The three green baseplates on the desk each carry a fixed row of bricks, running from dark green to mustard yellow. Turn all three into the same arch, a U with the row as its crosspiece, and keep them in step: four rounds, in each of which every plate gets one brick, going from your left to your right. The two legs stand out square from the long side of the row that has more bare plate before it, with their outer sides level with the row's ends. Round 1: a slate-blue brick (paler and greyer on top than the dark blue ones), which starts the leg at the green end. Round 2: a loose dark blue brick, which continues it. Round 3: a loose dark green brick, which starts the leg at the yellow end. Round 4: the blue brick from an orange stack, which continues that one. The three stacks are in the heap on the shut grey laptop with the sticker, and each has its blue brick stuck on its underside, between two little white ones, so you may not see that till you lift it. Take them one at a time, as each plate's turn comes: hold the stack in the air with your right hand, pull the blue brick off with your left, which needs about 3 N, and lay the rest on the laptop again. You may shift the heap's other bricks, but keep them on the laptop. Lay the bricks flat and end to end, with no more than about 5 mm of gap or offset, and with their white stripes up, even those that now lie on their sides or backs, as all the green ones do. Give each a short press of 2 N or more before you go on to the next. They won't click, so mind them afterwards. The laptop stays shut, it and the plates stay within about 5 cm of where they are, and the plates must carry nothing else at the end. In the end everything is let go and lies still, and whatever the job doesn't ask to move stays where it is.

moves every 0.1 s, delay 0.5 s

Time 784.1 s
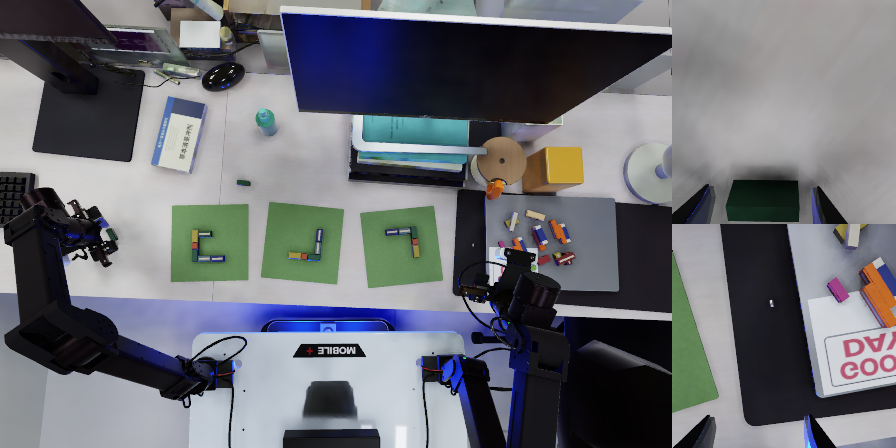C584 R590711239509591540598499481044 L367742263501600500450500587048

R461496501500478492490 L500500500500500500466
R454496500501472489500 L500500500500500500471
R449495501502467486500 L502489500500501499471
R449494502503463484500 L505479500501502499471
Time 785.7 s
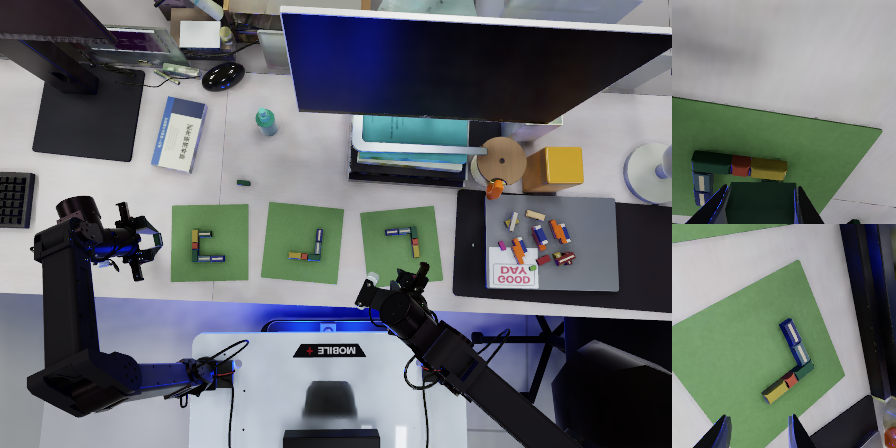C584 R533706240487583554519449584028 L409726259531595509482497598031

R435493505517459485500 L573484490501517481490
R431495507518459486500 L572484490500516481490
R442501509515467490500 L572485491499514482490
R457504511512475493500 L572485492498513484490
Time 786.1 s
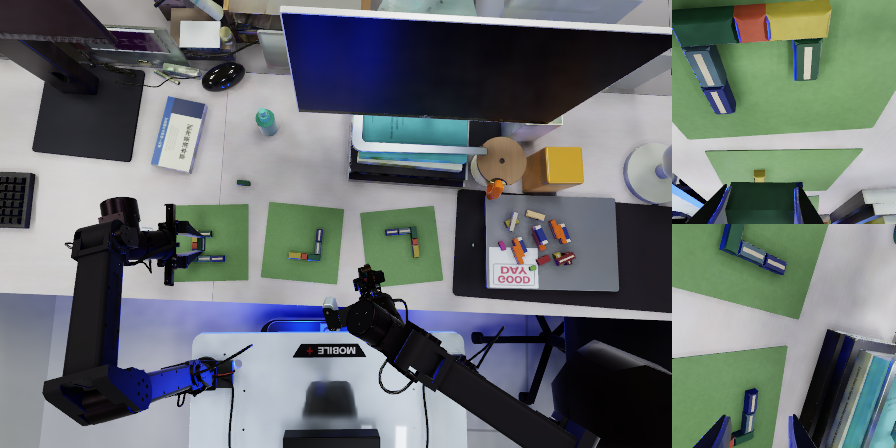C584 R514705241474579556465438570028 L436722256554584502507493600031

R477501508507487497500 L559486495498509487490
R489498504504494499500 L545489496498506490490
R497496502 L523493499498502495490
R498496501 L510495501
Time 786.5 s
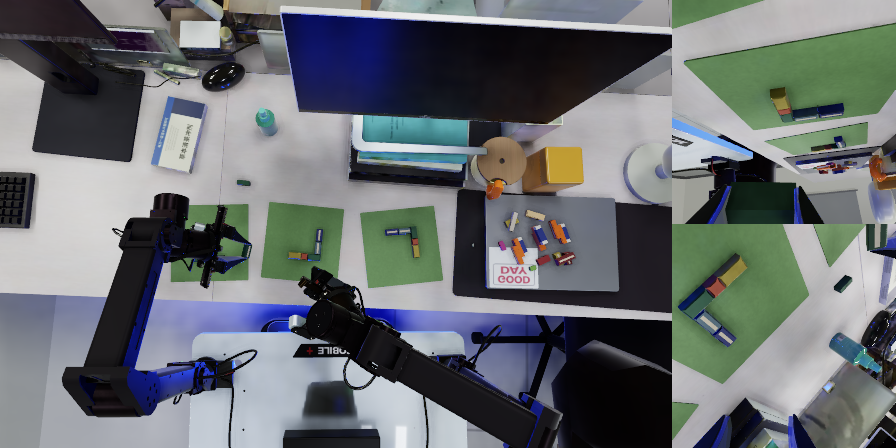C584 R491705244461574555428438531028 L464717252570570487527490596031

R498497501 L503497501
R498497501 L501497501
R498498501 L501497501
L501497500
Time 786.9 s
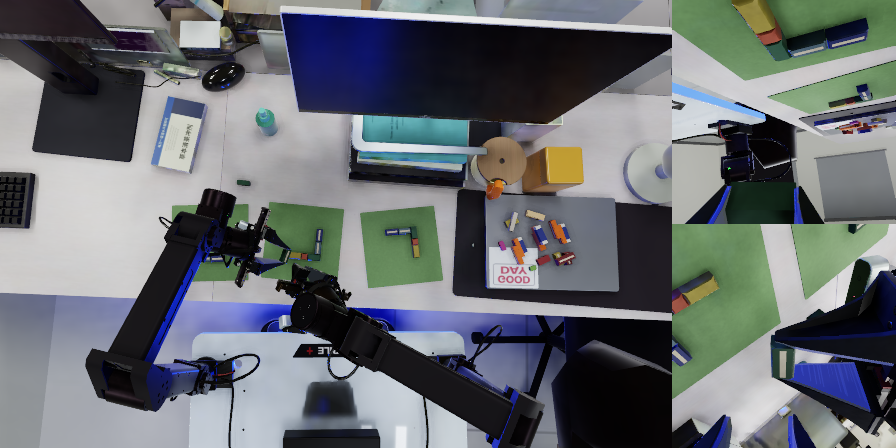C584 R486706245457572554423439520028 L481714250576562479536487592031

L501498500
hold
hold
hold
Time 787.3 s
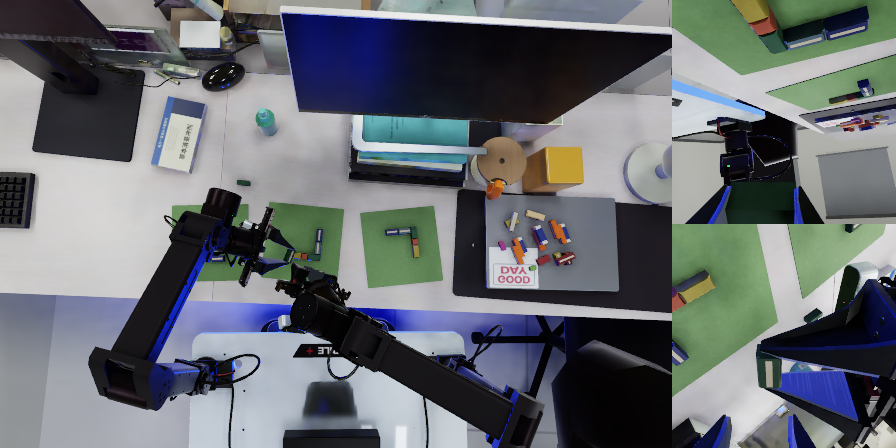C584 R485706246457572554423439519028 L481714250576562479536487592031

hold
R496505503499501500500
R491510506
R490514509
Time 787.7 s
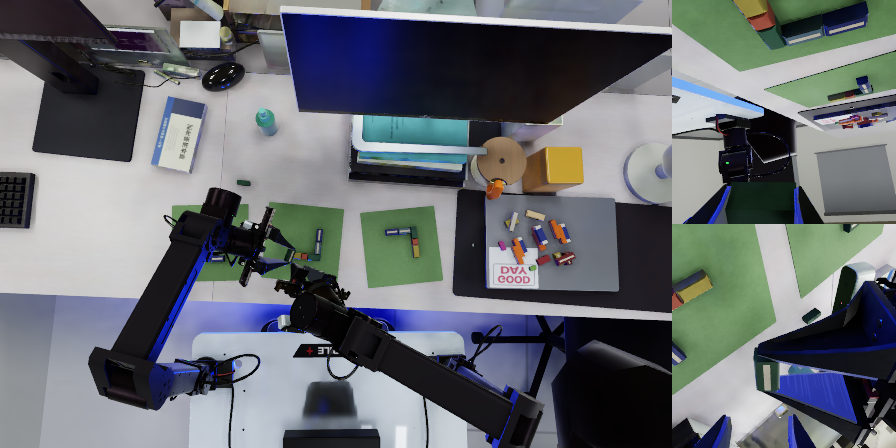C584 R485706246456572555423439519028 L482713250576561479536488593031

R490514510
R492510509
R494508507
R496505504
R498503503
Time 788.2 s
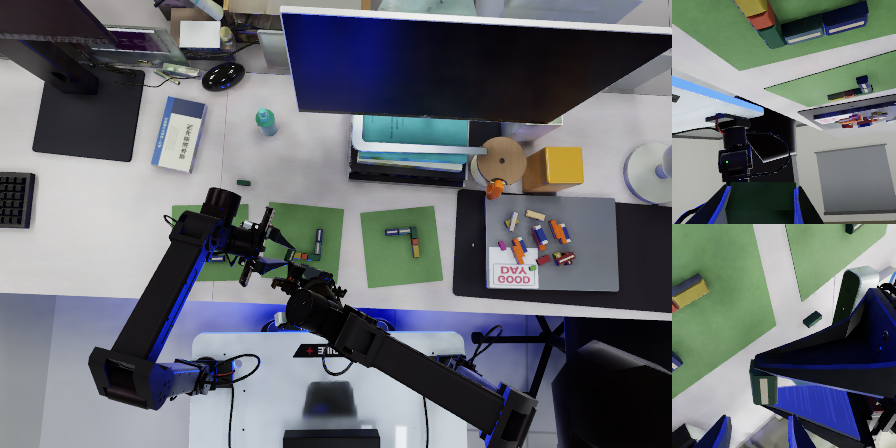C584 R483709247457572554423440520028 L482713250577561479536488593031

R499501502
hold
hold
hold
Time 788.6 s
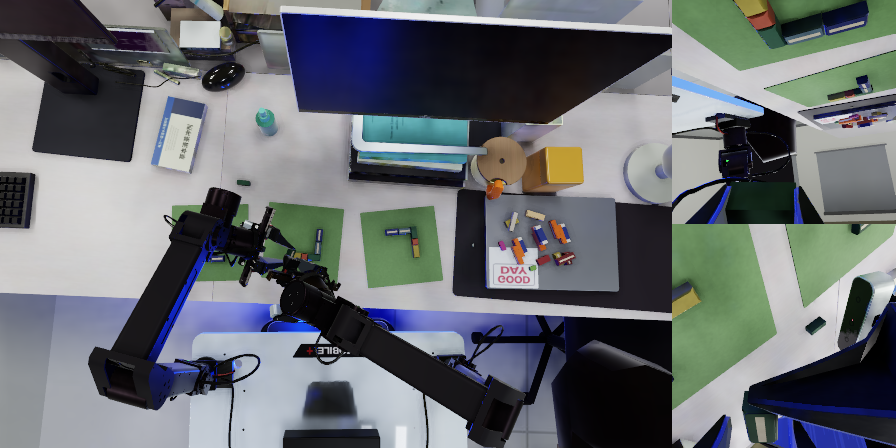C584 R480712250457572554423439520028 L482713250577561479536488593031

hold
R500500500500500500472
R500500500500500500472
R500500500500500500485
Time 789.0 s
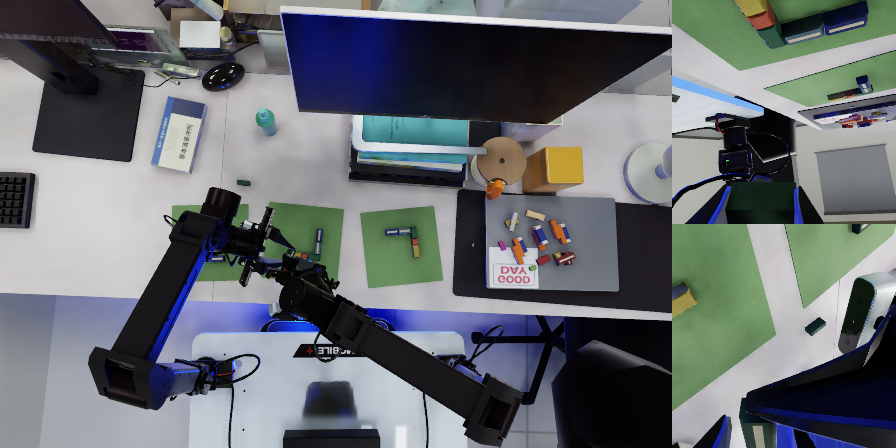C584 R480713251457572554423439520028 L482713250577561479536488593031

R500500500500500500487
R500500500500500500487
R500500500500500500487
L500500500500500500515
L500501500500500500515
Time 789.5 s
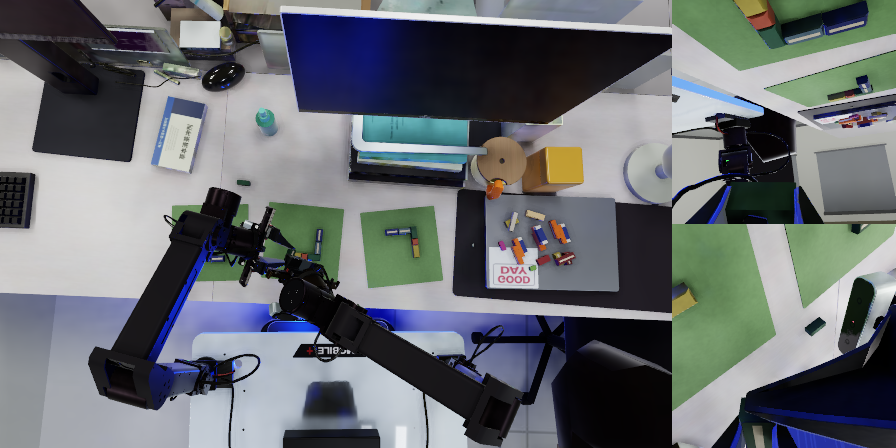C584 R480713251457572554423439520014 L482713250577561479536488593031

L496498501500500500513
L492494502
L484488504
L479483505
L470487501506503502500
L464491497511504504500
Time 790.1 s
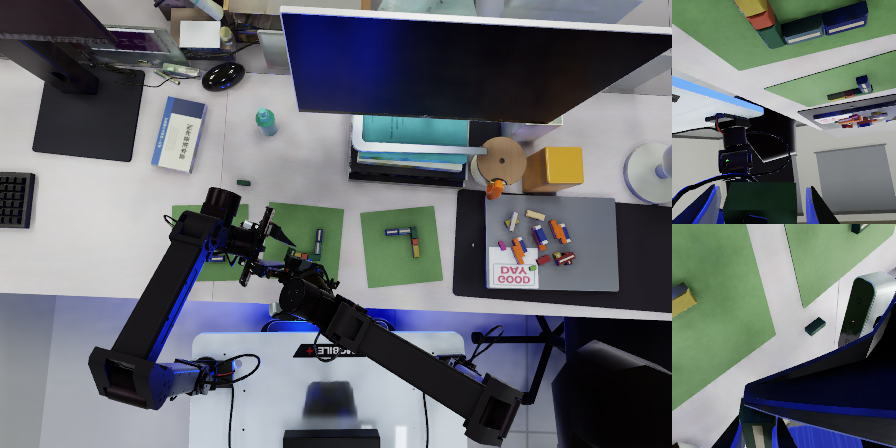C584 R480713251457572554423439520014 L482713250577561479535488593043

R499500500 L452499492523508511500
L444504488534511516500
R502506501498499494490 L443508488538514522500
R505512502496497488490 L446509491538516524500
